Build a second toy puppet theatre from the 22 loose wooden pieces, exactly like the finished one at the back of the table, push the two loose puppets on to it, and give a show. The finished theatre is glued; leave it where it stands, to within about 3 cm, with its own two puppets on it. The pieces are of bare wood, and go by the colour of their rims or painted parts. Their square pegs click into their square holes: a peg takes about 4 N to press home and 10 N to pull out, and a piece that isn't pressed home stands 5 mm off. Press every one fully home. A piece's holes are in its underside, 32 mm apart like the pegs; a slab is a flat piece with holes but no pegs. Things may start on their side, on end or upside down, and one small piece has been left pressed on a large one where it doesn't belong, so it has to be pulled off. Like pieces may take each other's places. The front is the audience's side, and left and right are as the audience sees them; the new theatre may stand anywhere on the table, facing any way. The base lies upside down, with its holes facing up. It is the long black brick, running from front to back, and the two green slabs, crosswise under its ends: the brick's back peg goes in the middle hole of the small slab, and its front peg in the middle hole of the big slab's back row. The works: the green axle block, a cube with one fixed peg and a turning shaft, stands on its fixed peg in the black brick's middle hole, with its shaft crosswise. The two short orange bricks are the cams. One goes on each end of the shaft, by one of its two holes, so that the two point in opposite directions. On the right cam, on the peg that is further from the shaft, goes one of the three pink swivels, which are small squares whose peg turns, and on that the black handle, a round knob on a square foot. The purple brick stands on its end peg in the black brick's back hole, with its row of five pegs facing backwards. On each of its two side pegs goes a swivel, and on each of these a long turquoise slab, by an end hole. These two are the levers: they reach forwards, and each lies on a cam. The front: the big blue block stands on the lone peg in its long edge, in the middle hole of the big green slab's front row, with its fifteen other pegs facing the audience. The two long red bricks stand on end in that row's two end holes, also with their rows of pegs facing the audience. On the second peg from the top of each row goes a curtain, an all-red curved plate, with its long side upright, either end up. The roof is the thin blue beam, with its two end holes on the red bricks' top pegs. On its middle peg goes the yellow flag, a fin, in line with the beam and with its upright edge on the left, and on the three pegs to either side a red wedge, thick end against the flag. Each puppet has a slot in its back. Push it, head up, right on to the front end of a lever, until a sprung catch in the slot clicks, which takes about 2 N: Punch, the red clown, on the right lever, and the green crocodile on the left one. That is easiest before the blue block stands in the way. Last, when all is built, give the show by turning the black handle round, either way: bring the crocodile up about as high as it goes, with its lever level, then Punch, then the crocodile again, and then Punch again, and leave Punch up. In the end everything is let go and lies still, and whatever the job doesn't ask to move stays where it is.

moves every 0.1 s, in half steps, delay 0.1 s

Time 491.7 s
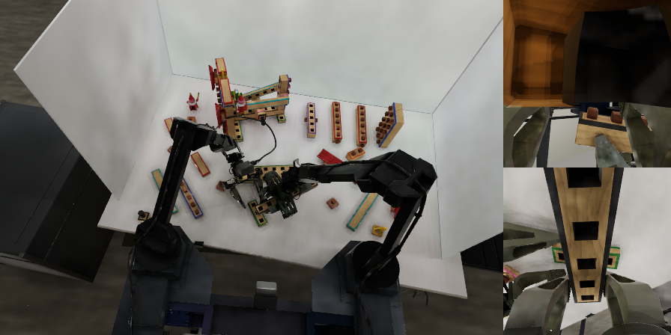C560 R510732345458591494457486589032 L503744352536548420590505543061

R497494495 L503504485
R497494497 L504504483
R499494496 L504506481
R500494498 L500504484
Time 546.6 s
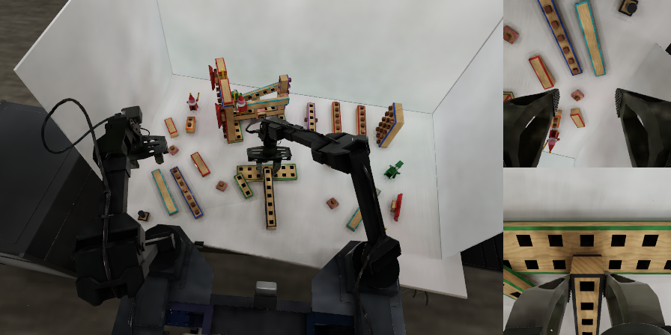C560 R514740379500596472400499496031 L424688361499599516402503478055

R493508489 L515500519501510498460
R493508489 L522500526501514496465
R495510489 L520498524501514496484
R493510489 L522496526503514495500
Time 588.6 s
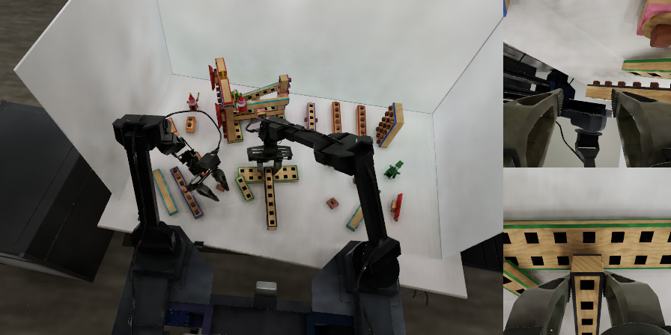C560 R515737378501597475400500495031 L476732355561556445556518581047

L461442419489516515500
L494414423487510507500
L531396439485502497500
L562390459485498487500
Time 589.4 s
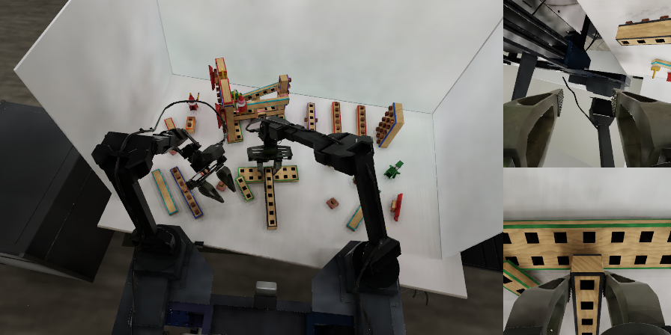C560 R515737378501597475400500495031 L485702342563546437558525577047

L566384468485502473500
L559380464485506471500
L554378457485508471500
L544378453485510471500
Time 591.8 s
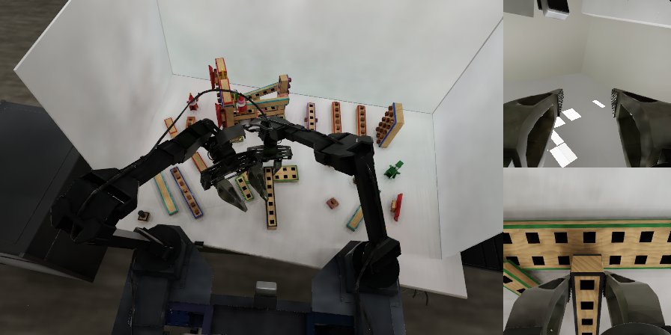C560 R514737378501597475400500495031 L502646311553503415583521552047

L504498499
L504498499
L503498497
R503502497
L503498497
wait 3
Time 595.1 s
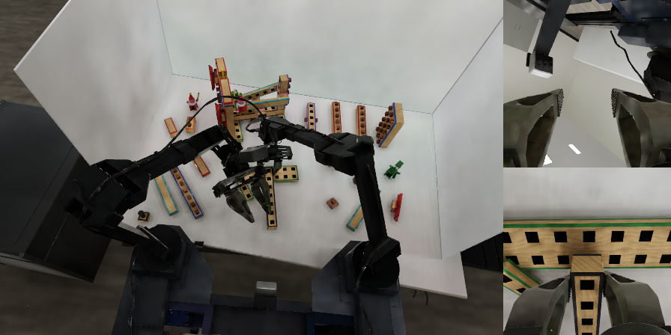C560 R515737378501597475400500495031 L506668312545532417573540555047

L495536503508500515500
L495536503509502512500
L495536503511502512500
L493538504509502514500
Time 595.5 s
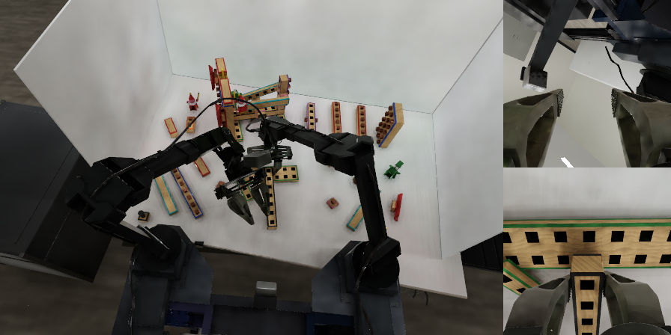C560 R515737378501597475400500495031 L505674313542540419570543557047

L493538504508502515500
L493536504509502512500
L493534504509502512500
L491536506509502512500
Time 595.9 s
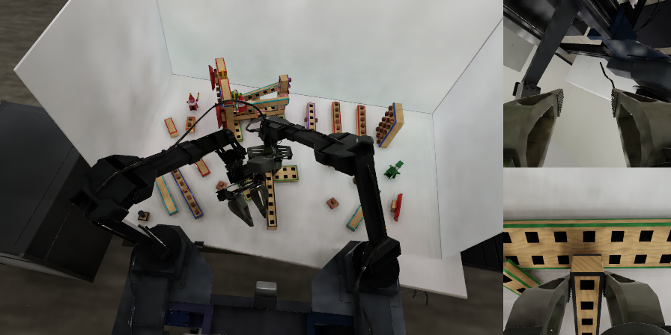C560 R515737378501597475400500495031 L505680314538547421567545559047

L489538507511502514500
L489536507511502514500
L489538505511502514500
L489534505509504512500
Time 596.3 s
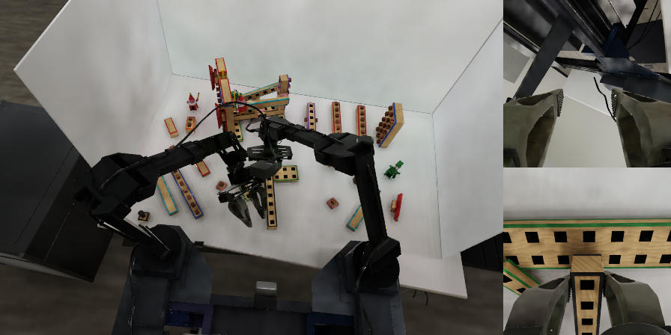C560 R515737378501597475400500495031 L504686315534555424564546561047

L487534505511504512500
L487534507511504512500
L487536507511504512500
L486536509511504512500
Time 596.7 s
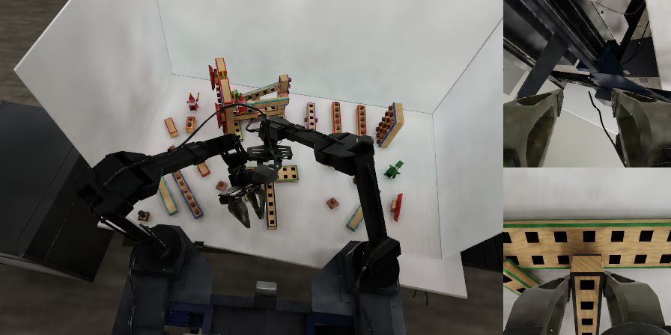C560 R515737378501597475400500495031 L502691317529562427562546563047

L486534511513502511500
L488532509511502510500
L486532509511504510500
L486532509511504510500
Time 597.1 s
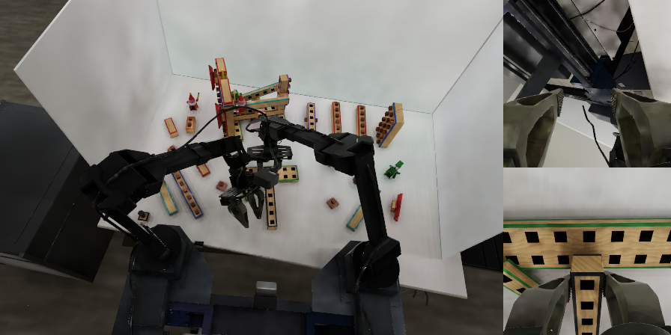C560 R515737378501597475400500495031 L501697319524568431560545566047

L484534510513504511500
L484534510513506511500
L482536510513506513500
L484530510511504512500
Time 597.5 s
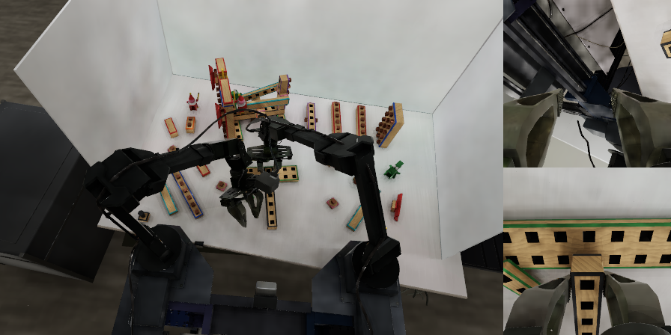C560 R515737378501597475400500495031 L499702321518575436559544568047

L484528512511504510500
L484530512512506509500
L485530516514506509500
L485532514514506509500
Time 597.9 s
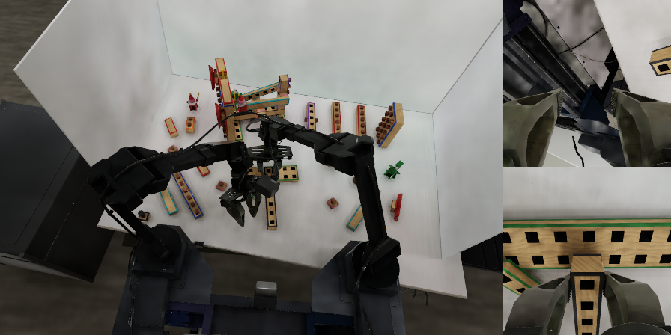C560 R515737378501597475400500495031 L498707324513580441558542570047

L483530516513506511500
L484524512510506508500
L485524514512506507500
L485526516514506507500
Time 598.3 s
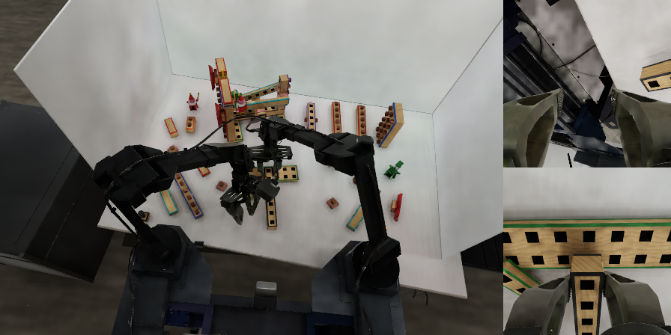C560 R515737378501597475400500495031 L496712327507584447559540571047

L486528518516508509500
L484528518516508509500
R496498501 L484528520516508509500
L487520513510506506500
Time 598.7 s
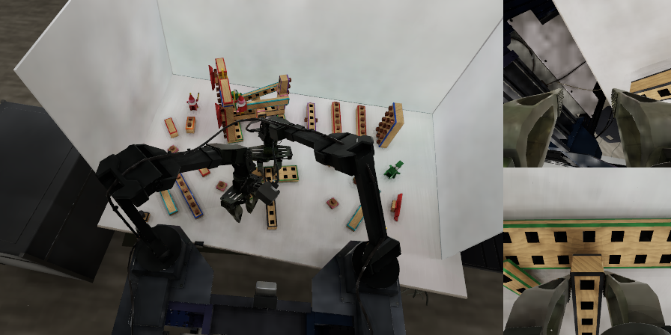C560 R515737378501597475400500495031 L495716330502589455560535572047

L487520513510506506500
L486522518512508507500
L487526522516510507500
L489524525518510506500
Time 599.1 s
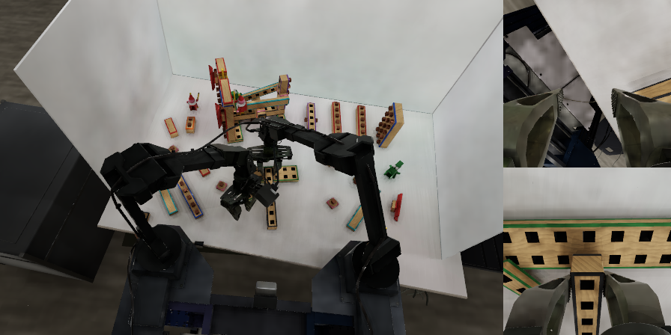C560 R515737378501597475400500495031 L493719333497592461561532572047

L491522523516510507500
L491520525518512506500
L492520527518512506500
L492522529519512504500
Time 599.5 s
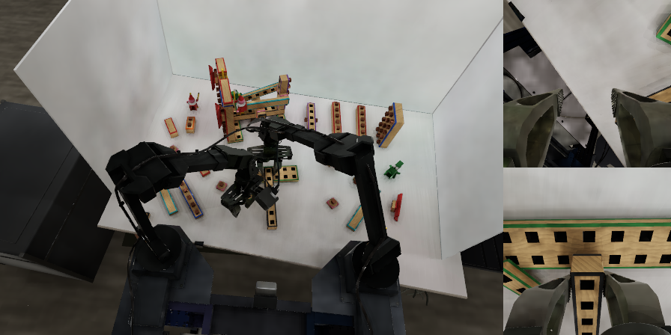C560 R515737378501597475400500495031 L492723338492595471564527571047

L494522528519512504500
L493518522515510503500
L495518522514512505500
L496518526515512505500
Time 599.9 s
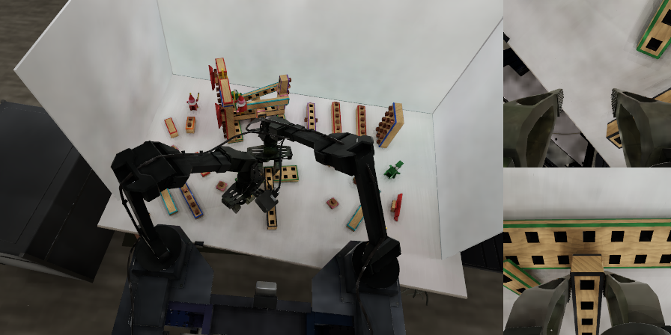C560 R515737378501597475400500495031 L492727342489598481568521570047

L499516529519516504500
L501516533521516501500
L499512521513510501500
L501512520513512501500
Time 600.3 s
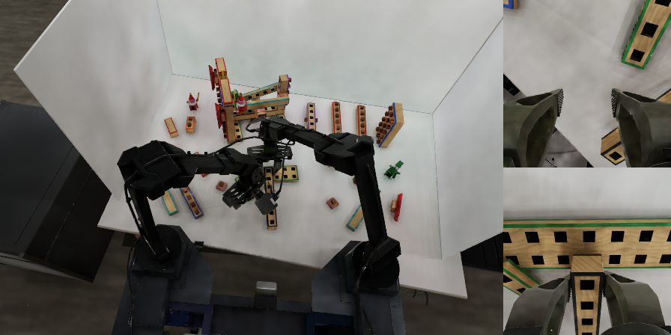C560 R515737378501597475400500495031 L493730347487599491573516566047

L506512525516514500500
L509514529518518500500
L508512527518518500500
L510512524516516498500
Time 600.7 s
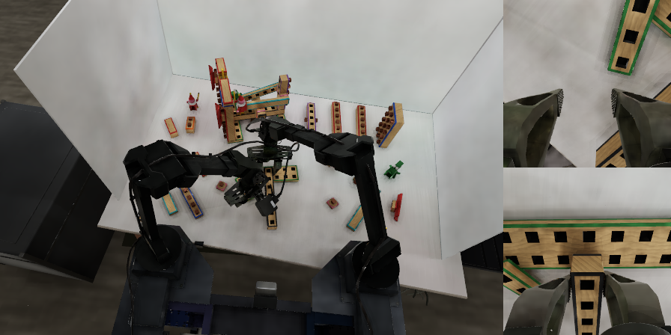C560 R515737378501597475400500495031 L494732351487599500578510561047

L511510522514516499500
L510510518512516499500
L508508519512514497500
L510506516512512497500
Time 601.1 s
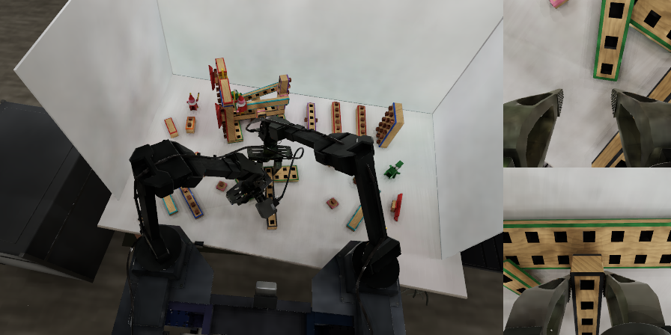C560 R515737378501597475400500495031 L496734354488599509583505555047

L508508515510512498500
L504504507506508501500
L497508505504504501500
L497506505
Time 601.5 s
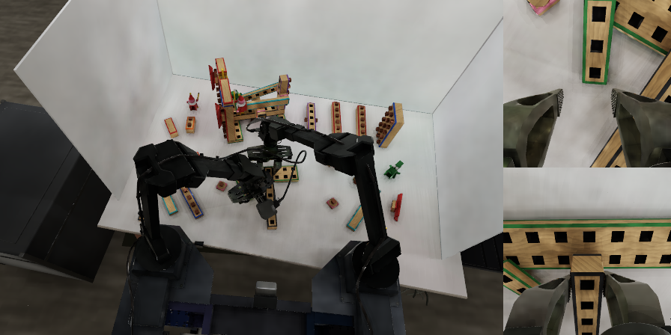C560 R515737378501597475400500495031 L498736356490598514586502551047

L497508507
L497510505502504500500
L497510505
L496508507
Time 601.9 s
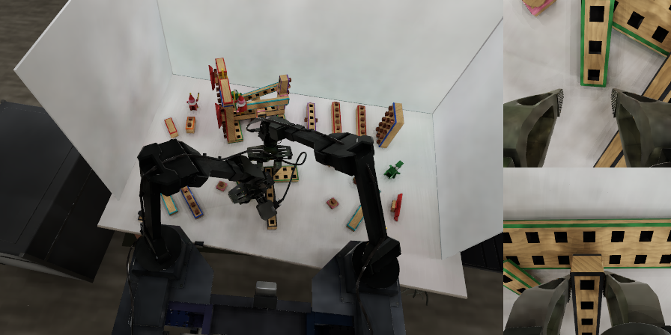C560 R515737378501597475400500495031 L498738357490598515587501550047

L495508505
L495508505
L493510506504502499500
L492508508
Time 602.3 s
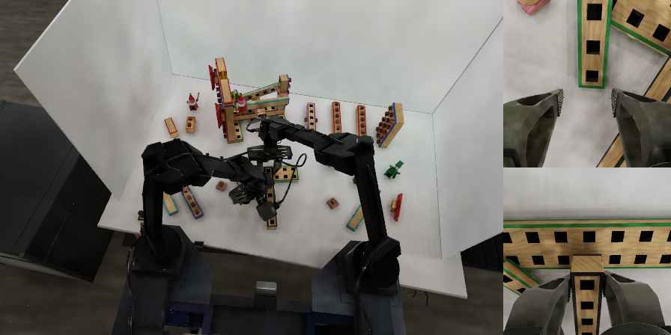C560 R515737378501597475400500495031 L499739357490598515587501549047

L491510506
L489512505
L488510503
L491504504
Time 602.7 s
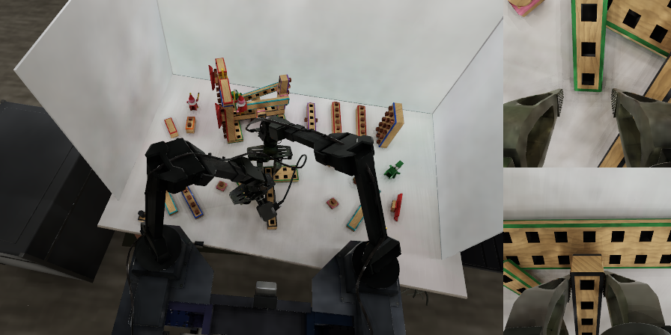C560 R515737378501597475400500495031 L499741358491598516587500548047

L488502503
L488500503
L488500503
L490500502
L488500503
L488500503
L490498502
L490500502
L488500503
L489500505
L490500502
L488500503
L490498502
L489498505
L491500504
L490500502
L488500503
L489498505
L489498505
L488500503
L490498502
L488498503
L490498502
L489498505
L488496509504502493500
L487494513509504486500
L485492516509504486500
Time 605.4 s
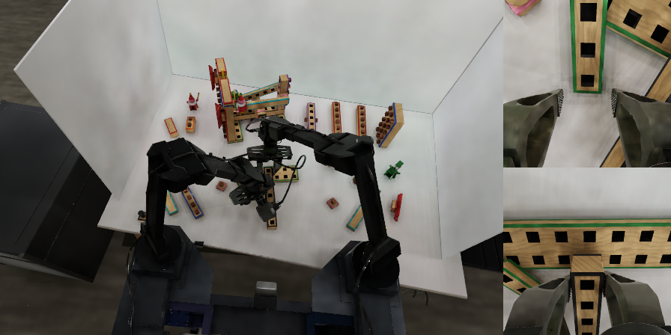C560 R514737378501597475400500495031 L499742358493598517588497548047

L483492514509504486500
L484492512510504481500
L486492509507502486500
L487498507504502493500
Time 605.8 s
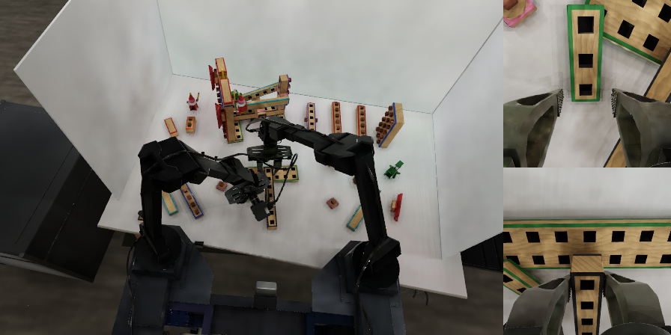C560 R514737378501597475400500495031 L498742360503598522588487546047

L488502503
L490504502
L490508500
L488514501
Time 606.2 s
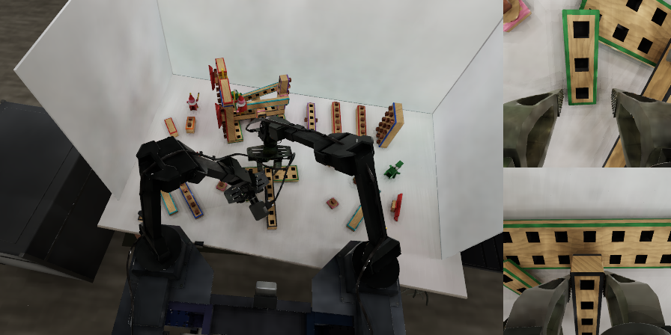C560 R514737378501597475400500495031 L499742361506597523588484544047

L486514501
L488512501
L488510503
L490508502
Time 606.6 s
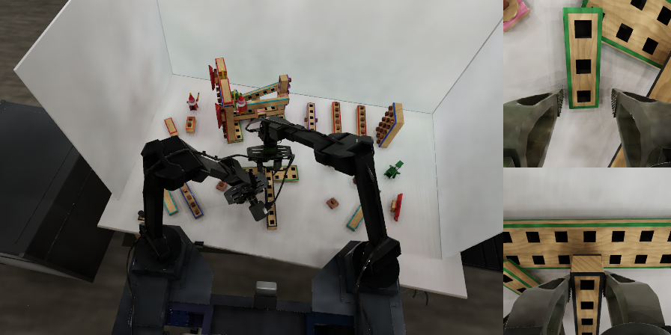C560 R514737378501597475400500495031 L499744361506597523588484544047

L493508504
L493508506
L495504505
L496500507
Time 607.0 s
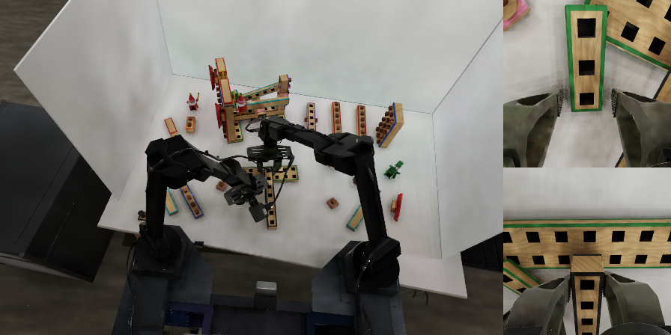C560 R514737378501597475400500495031 L498746361505597523588485544047

L496498507
L495498505
L497498505
L495498503
L495498503
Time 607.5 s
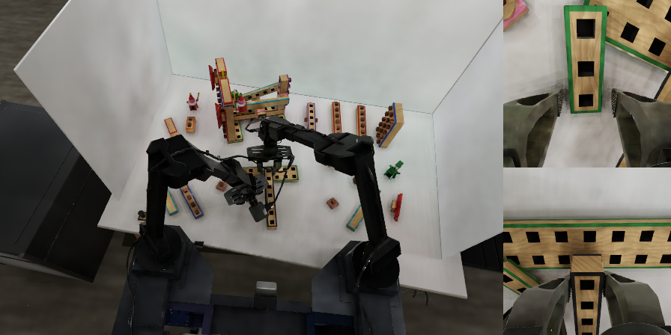C560 R514737378501597475400500495031 L498746362505597523588485545047

L493498504
L495496505
L495496503
L492500502
L497498505
L497498505
L495496505
L495496505
L495496505
L495496503
L493498504
L493498504
L495498503
L495496505
L497496503
L495498503
L495496503
L495496505
L495498503
L495496505500498500460
L492498502500500500460
L495498505500500498467
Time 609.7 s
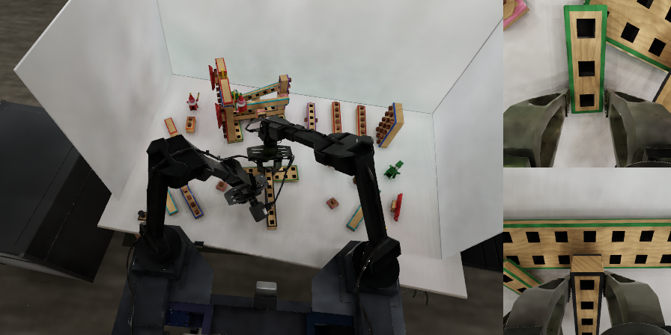C560 R514737378501597475400500495031 L498746362505597523588485545032

L495498505502500500470
L495498503502500500470
L493498504500500500470
L494498501
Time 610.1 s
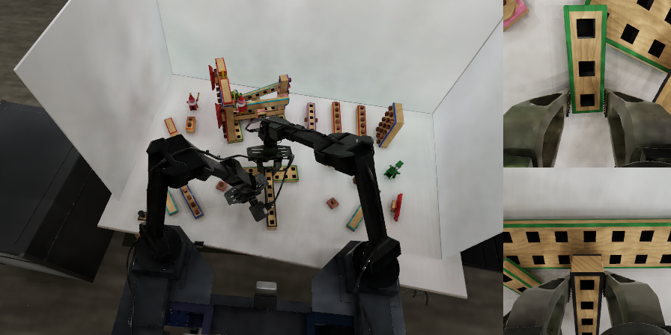C560 R514737378501597475400500495031 L498746362505597523588485545031

L492498502
L495496505
L493498504
L493498504
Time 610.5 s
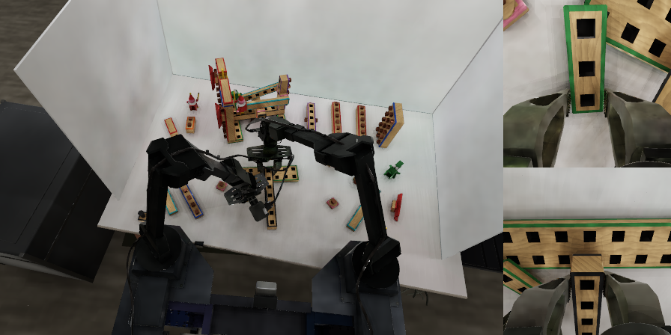C560 R514737378501597475400500495031 L498746362506597522588485545031

L495496503
L495498503
L493498504
L495496505
L493498504
L495496503
L493498504
L495496503
L495498503
L493498504
L495496503
L495496503
L495498503
L493498504
L495496503
L493498504
L495498503
L492498502
L493496504
L492498502
L495480505
L497458507504500499490
L494442493501498506490
L495434479496498511490
L493452469494498518490
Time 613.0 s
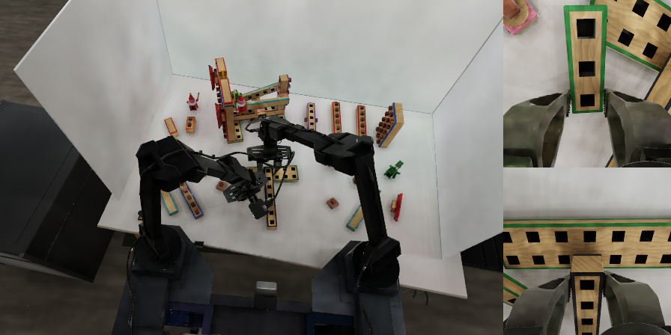C560 R514737378501597475400500495031 L497740361502598522588487547031

L493468469492494518490
L489478472494496518490
L487482472494494518490
L490480474496494517490
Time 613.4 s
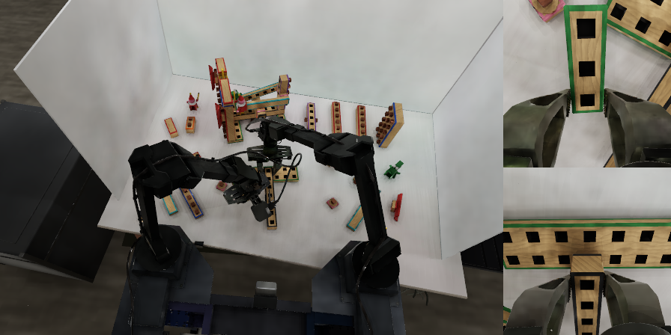C560 R514737378501597475400500495031 L495736355490598516587501549031

L489480472494496518490
L490478474496496517490
L488480474496494519490
L491484479497496515490
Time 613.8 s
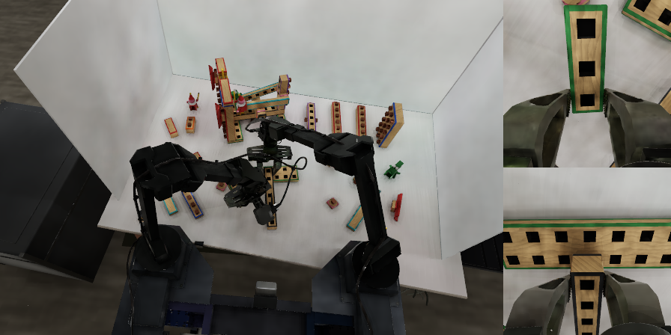C560 R514737378501597475400500495031 L492734350478597512584513553031

L484474467495494524490
L476466450492492535490
L472450435491492541490
L473440430492494545490
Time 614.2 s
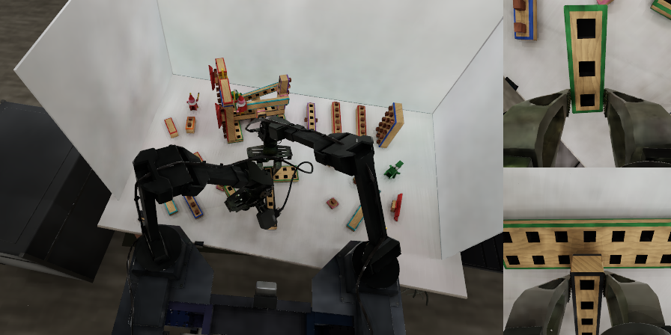C560 R514737378501597475400500495031 L489729344461592506578529556031

L491452445495498530490
L505468462497502515490
L514480474497504505490
L515482476
